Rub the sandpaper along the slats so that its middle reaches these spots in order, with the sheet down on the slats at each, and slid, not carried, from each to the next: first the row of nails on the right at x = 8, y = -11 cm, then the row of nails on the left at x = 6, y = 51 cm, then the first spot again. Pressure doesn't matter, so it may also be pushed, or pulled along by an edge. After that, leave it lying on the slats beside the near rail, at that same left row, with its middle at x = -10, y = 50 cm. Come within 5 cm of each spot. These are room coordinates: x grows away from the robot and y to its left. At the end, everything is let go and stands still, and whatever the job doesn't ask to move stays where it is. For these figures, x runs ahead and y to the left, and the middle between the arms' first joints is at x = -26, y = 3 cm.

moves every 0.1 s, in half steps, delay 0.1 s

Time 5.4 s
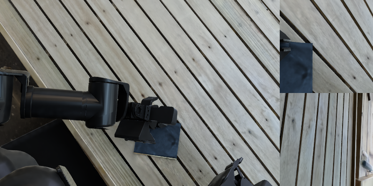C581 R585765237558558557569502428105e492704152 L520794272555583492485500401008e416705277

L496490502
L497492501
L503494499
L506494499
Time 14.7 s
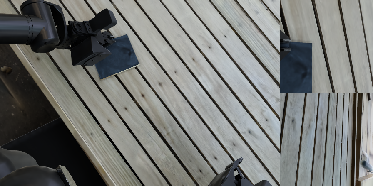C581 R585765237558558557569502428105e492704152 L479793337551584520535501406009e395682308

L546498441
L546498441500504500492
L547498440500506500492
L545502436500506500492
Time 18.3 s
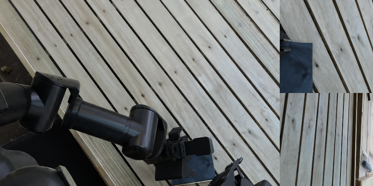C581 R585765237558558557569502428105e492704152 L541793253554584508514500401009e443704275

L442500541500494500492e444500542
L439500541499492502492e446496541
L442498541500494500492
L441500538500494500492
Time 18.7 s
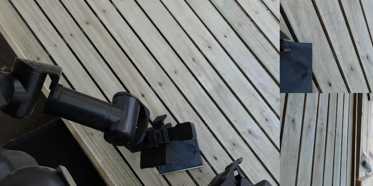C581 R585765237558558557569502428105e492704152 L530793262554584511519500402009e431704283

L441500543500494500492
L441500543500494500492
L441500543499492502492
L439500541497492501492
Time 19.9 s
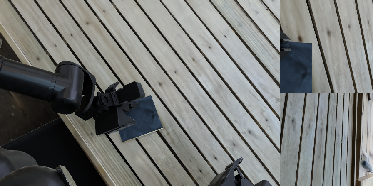C581 R585765237558558557569502428105e492704152 L493793291552584519533500406009e399693296

L440500544500494500492
L438502543499492502492
L440500544499492502492
L440500544500494500492
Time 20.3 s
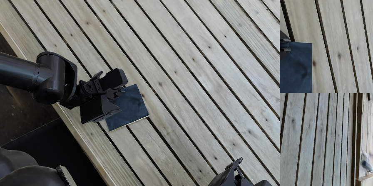C581 R585765237558558557569502428105e492704152 L482793300550584521538500408009e392687300

L440500544500494500492
L438502543499494502492
L437502545499492502492e467474502
L438502548501492503492e469474499
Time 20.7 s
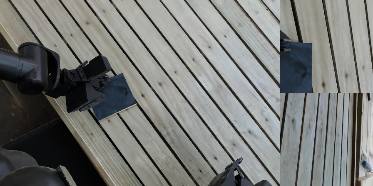C581 R585765237558558557569502428105e492704152 L470793309550584523542499409009e386681302

L436502546502492501492
L438502548500494500492
L436504546499494502492
L437502549501492503492
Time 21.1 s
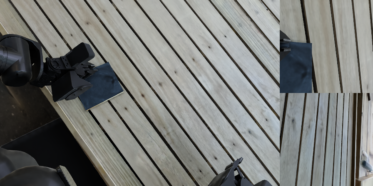C581 R585765237558558557569502428105e492704152 L458793318549584525546499411009e381676303

L438500548502492501492
L436502546501494503492
L436504546501494503492
L438502548500492500492
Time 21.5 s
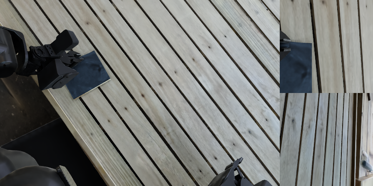C581 R585765237558558557569502428105e492704152 L447793328547584528550500414009e378671305

L436502546499492502492
L435502548501492503492
L438500548502494501492e487490494
L441502543502494501492
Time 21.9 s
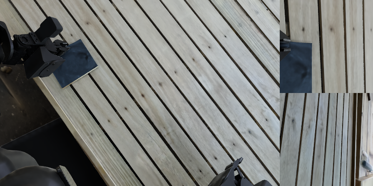C581 R585765237558558557569502428105e492704152 L435793337546584529554499416009e376668306

L449500538502494501492
L460500531499494502492
L475500517
L480500516
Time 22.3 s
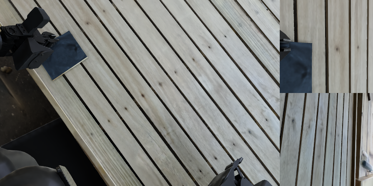C581 R585765237558558557569502428105e492704152 L428793343545584531557500418009e375667305

L480500513
L477500516502496501492
L482500512
L485500512
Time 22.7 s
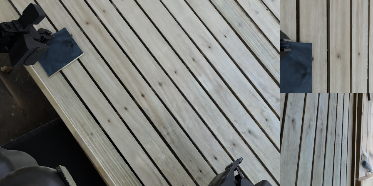C581 R585765237558558557569502428105e492704152 L425793345544584532558500419009e375667305

L486502510
L485502509
L487500508500498500492
L490500508
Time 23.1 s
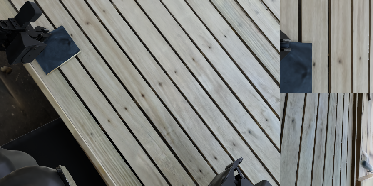C581 R585765237558558557569502428105e492704152 L422793347544584532558500419009e375667305

L493500503
hold
hold
hold
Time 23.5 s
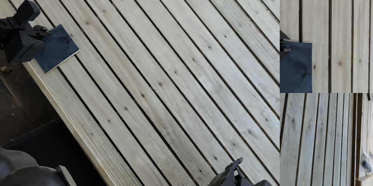C581 R585765237558558557569502428105e492704152 L421793347544584532559500419009e375667305

hold
L500500500500498500532
L500500500500498500532
L500494500500500500540
L500488500500500500526
L504464508500500500540
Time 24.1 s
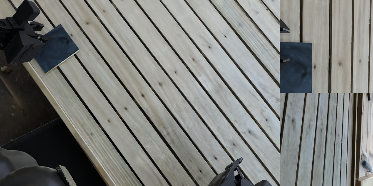C581 R585765237558558557569502428105e492704152 L421792347544584533559500419052e375664307

L507446512500500500532
L513438520500502500540
L516442520498502499526
L512466515500500500516
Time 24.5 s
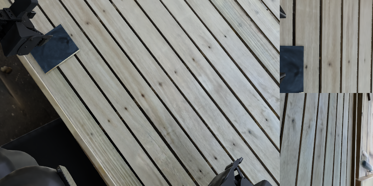C581 R585765237558558557569502428105e492704152 L423782351544584532559500419094e375656312

L503490502500500500505
L497502493
hold
hold
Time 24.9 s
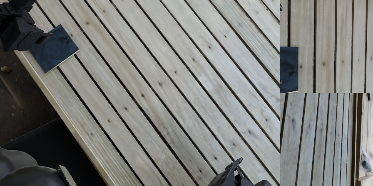C581 R585765237558558557569502428105e492704152 L424779352544584533559500419104e376652315

hold
hold
hold
hold
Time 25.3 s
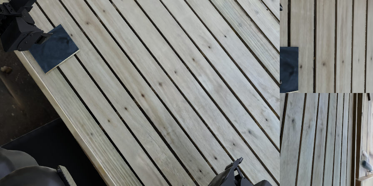C581 R585765237558558557569502428105e492704152 L424779352544584533559500419104e376652315

hold
hold
hold
hold
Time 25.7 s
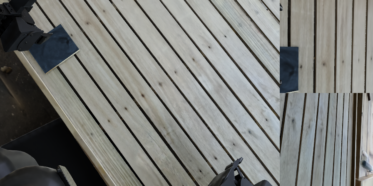C581 R585765237558558557569502428105e492704152 L424779352544584533559500419104e376652315

hold
hold
hold
hold
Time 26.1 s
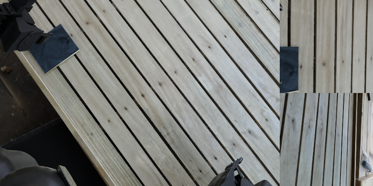C581 R585765237558558557569502428105e492704152 L424779352544584533559500419104e376652315

done
